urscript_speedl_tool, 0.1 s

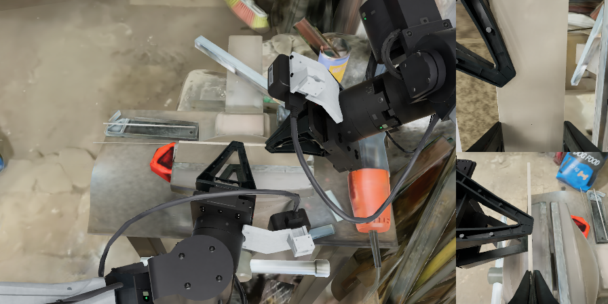R 59 439 296, -78 63 3, 4 0 100, 2. L 10 462 285, 21 1 98, -1 100 -1, 44. Camera 716, 0 84 54, 100 0 0

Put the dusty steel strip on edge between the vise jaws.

speedl(in_tool([0.000, 0.000, 0.000, 0.00, 0.00, 0.00]), a=5) # right
rq_move(255) # right
speedl(in_tool([0.000, 0.000, 0.000, 0.00, 0.00, 0.00]), a=5) # left
rq_move(145) # left
